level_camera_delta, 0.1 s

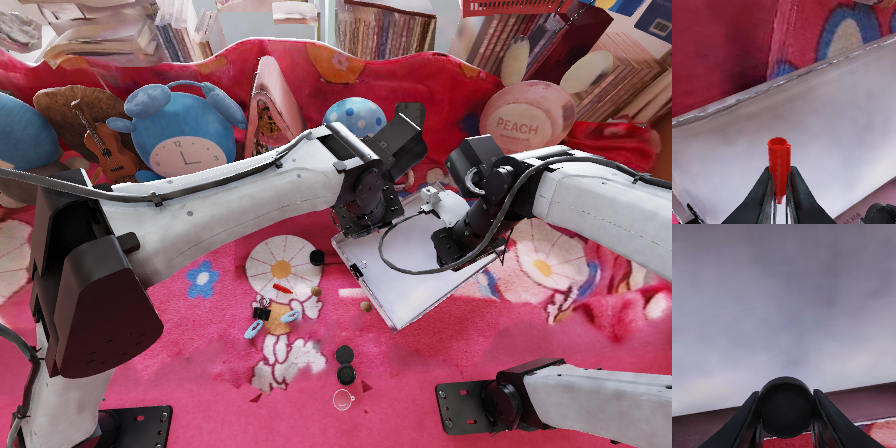R 225 484 212, 0 100 3, 90 -1 43, 30. L 91 466 273, 30 93 22, 90 -35 24, 10. Camera 547, 3 86 50, 100 -4 0

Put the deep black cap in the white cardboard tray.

R506536492495502499470 L495554490495500507490
